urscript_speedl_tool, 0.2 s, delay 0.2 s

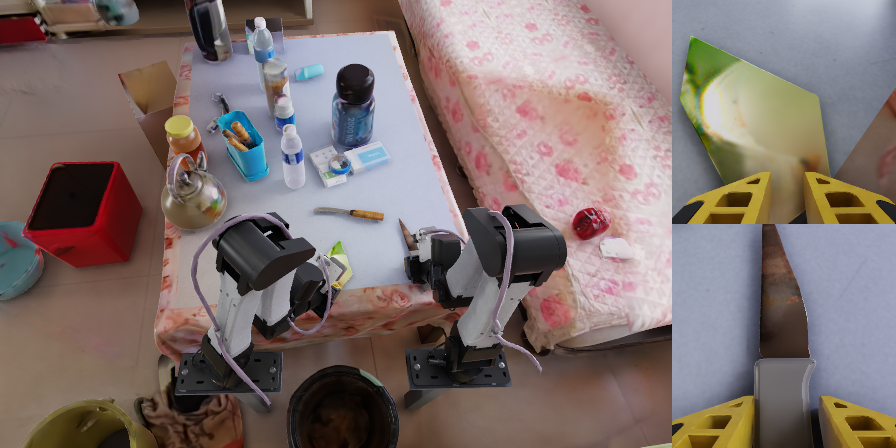R 230 894 448, -12 74 66, 98 0 18, 31. L 5 890 379, 51 64 57, 74 0 -67, 15. Camera 907, 2 85 53, 100 -2 0

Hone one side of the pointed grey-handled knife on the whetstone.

speedl(in_tool([0.069, 0.000, -0.079, 0.19, -0.06, -0.21]), a=5) # right
rq_move(255) # right
speedl(in_tool([0.000, 0.000, 0.000, -0.01, -0.02, -0.01]), a=5) # left
rq_move(216) # left
